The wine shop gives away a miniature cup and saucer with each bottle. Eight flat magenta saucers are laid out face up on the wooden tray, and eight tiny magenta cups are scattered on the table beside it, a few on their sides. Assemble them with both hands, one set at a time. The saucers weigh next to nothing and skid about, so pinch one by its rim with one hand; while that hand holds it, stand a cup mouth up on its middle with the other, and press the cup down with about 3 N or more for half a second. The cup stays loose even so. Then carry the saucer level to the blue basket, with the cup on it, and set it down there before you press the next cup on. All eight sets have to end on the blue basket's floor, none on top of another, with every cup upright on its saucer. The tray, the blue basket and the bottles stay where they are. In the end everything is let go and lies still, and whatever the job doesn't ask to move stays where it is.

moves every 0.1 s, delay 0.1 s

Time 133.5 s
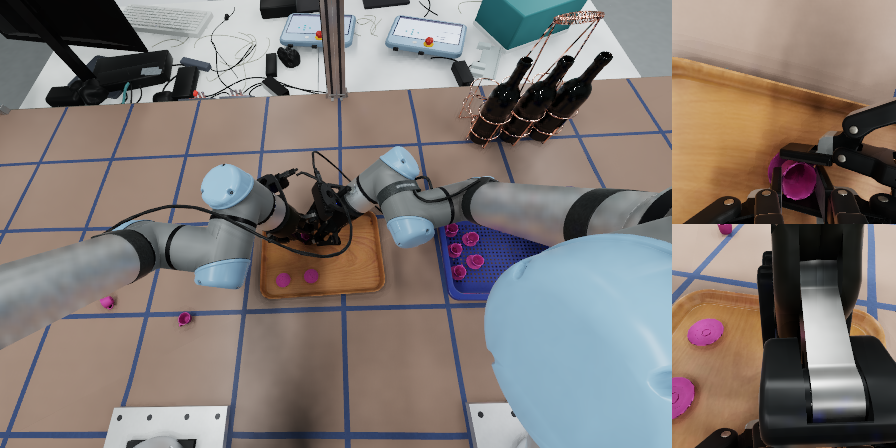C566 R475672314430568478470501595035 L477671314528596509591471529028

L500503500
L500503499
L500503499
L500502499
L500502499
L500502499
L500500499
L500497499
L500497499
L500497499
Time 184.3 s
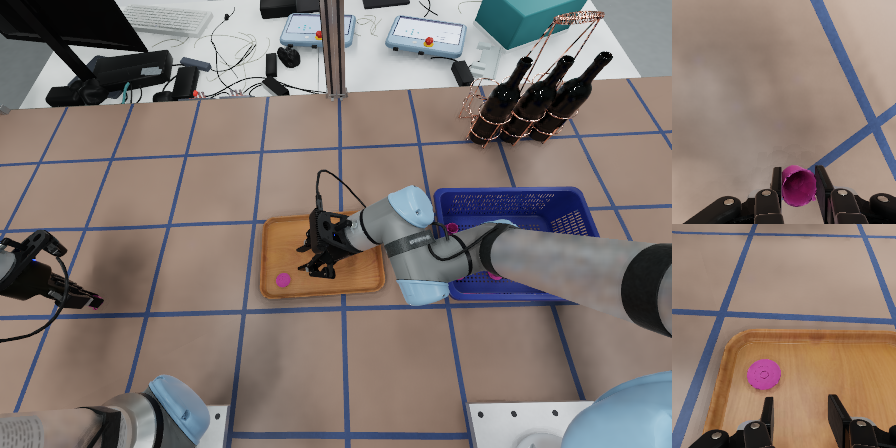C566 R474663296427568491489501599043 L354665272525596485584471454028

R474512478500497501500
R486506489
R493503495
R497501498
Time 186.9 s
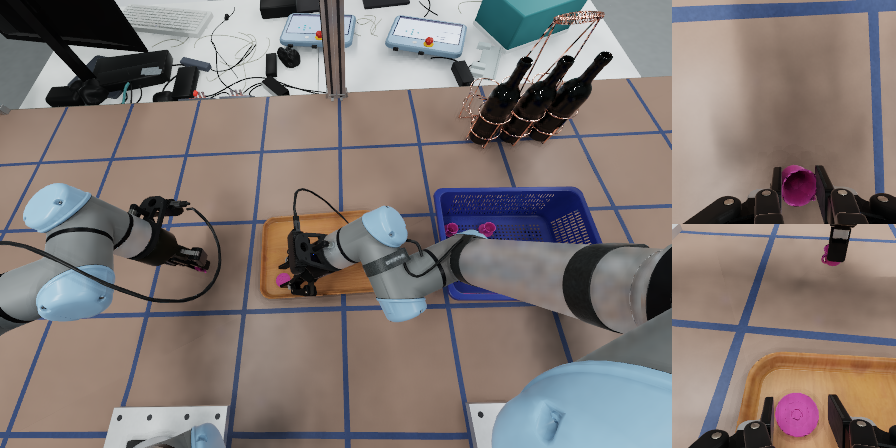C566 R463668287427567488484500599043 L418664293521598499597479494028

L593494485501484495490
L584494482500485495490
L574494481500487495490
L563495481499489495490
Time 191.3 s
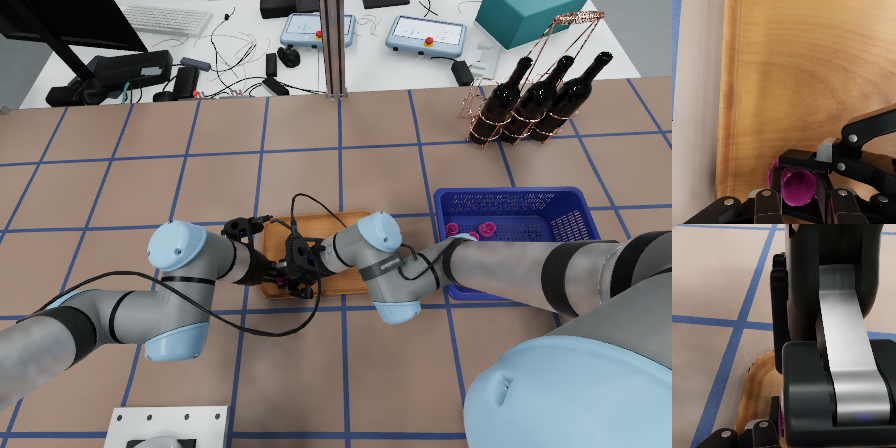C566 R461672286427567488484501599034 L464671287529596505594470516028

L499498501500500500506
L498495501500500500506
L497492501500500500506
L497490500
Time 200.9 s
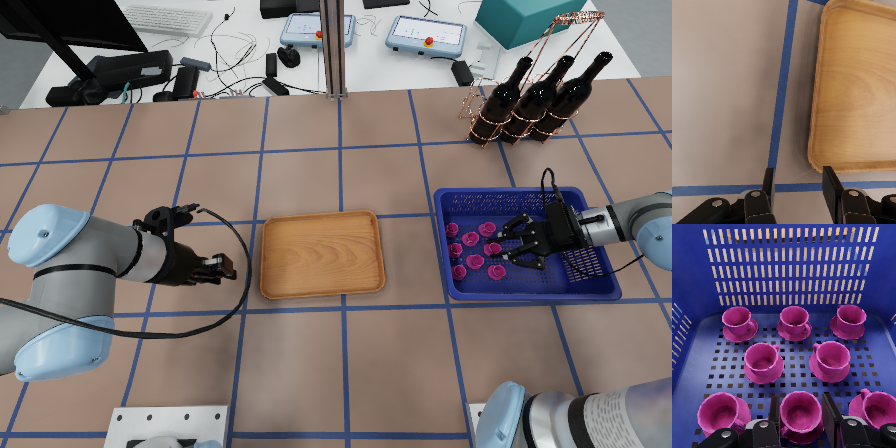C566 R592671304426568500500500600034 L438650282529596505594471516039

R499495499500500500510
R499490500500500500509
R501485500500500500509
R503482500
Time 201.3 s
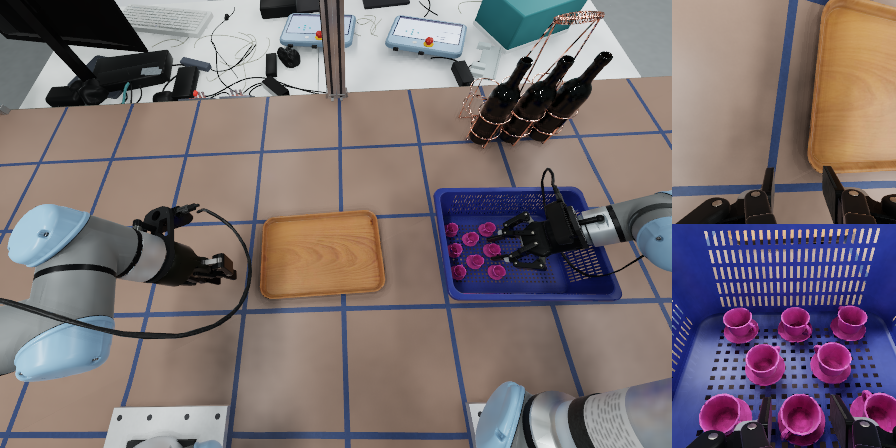C566 R591671304426568500500500600045 L438650282529596505594471516039

R506480501
R508479501
R507483501
R505488501
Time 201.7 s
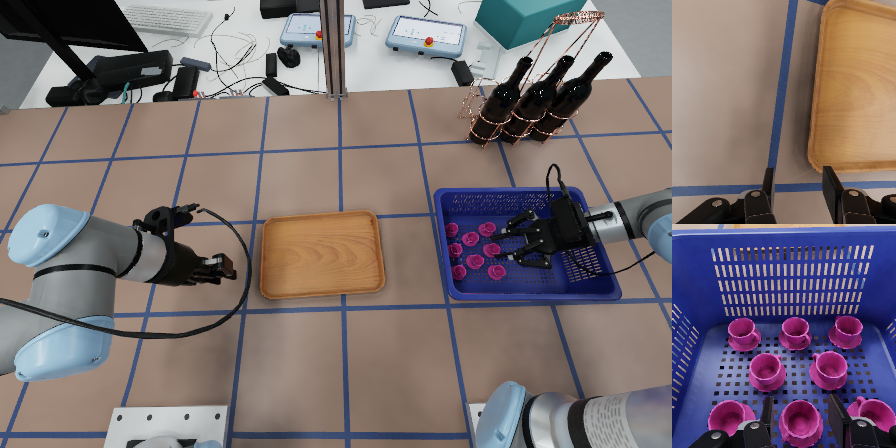C566 R592667304426568500500500600044 L438650282529596505594471516039

R503492501
R502495501
R502497501
R502498501
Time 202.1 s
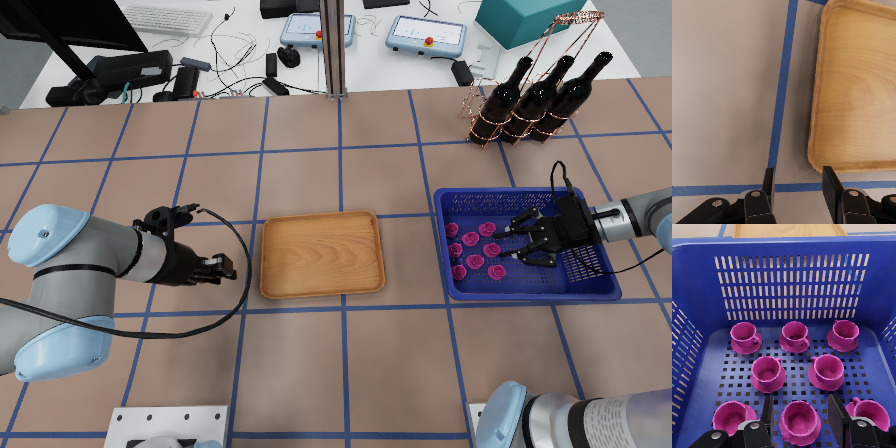C566 R593665304426568500500500600044 L438650282529596505594471516039

R502499501
hold
hold
hold
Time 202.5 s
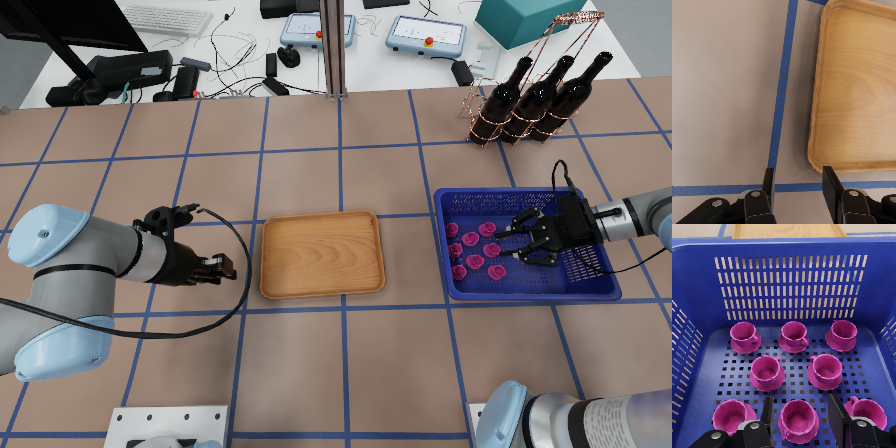C566 R593664304426568500500500600044 L438650282529596505594471516039

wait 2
R502492500
R507470502
R513441503
R516415502
R515402499
R511412497
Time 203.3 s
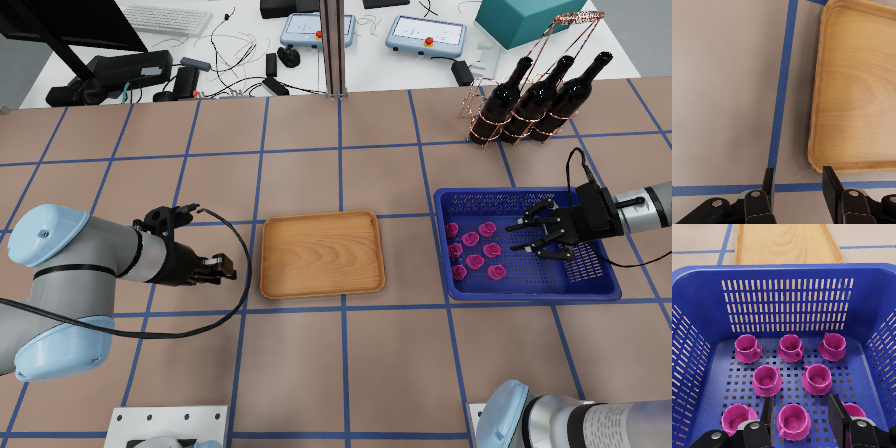C566 R595656305426568500500500600044 L438650282529596505594471516039

R506436496
R503460497
R501478498
R500489499
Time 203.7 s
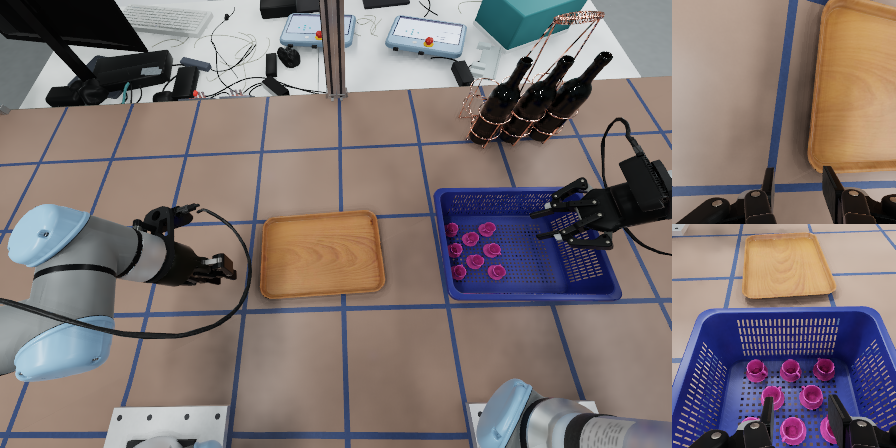C566 R598635304426568500500500600044 L438650282529596505594471516039

R500495499
R500498499
hold
hold
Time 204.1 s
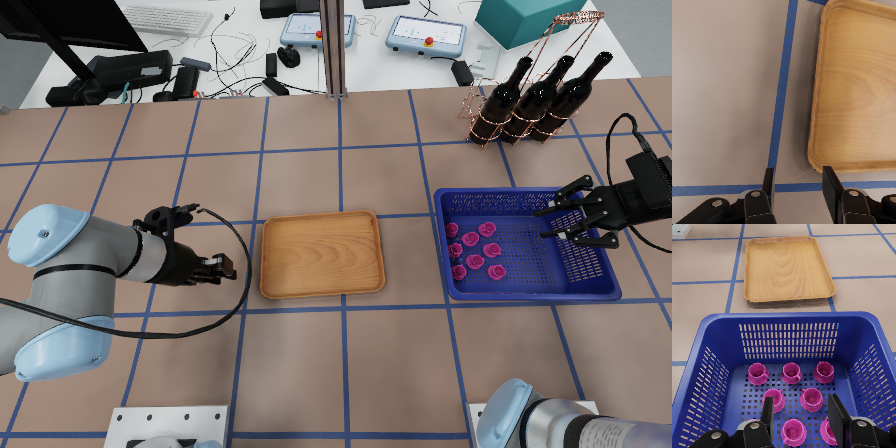C566 R598633304426568500500500600044 L438650282529596505594471516039

hold
hold
hold
hold
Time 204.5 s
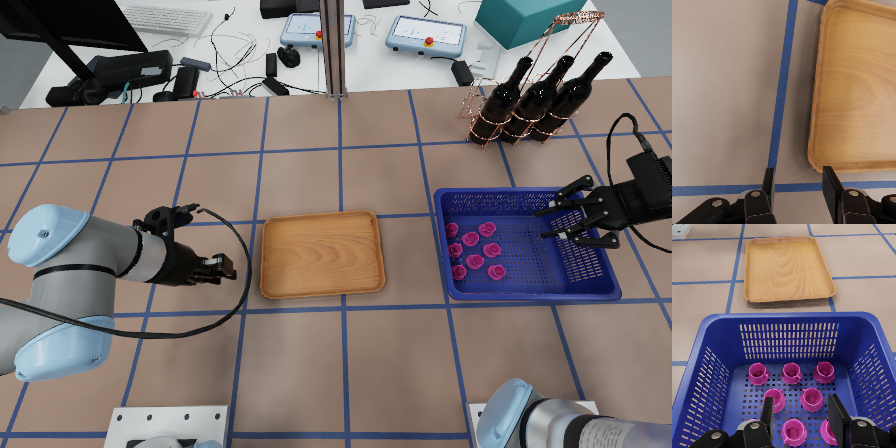C566 R598633304426568500500500600044 L438650282529596505594471516039

hold
hold
hold
hold
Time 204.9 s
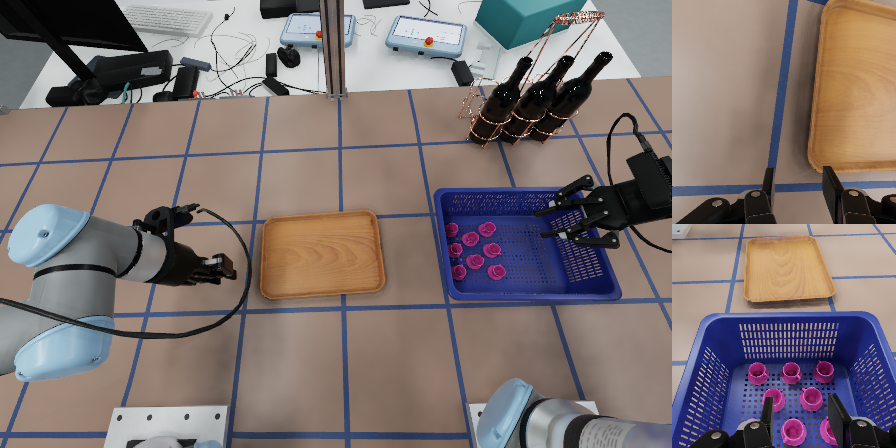C566 R598633304427568500500500600044 L438650282529596505594471516039

hold
hold
hold
hold
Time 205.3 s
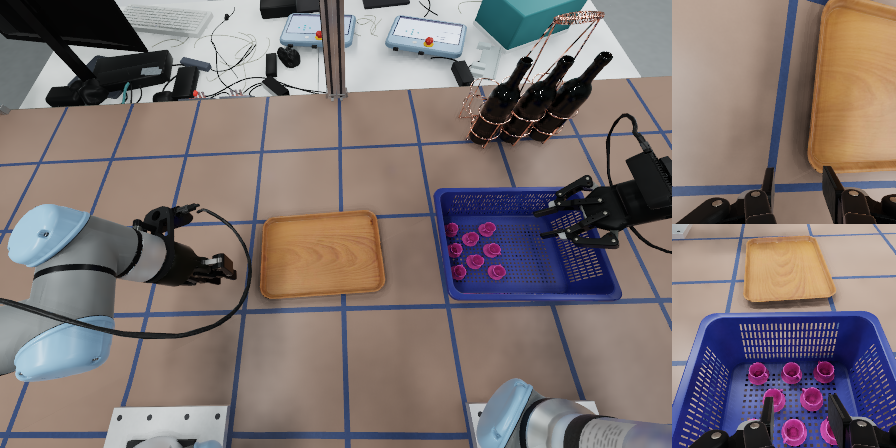C566 R598633304426568500500500600044 L438650282529596505594471516039

done
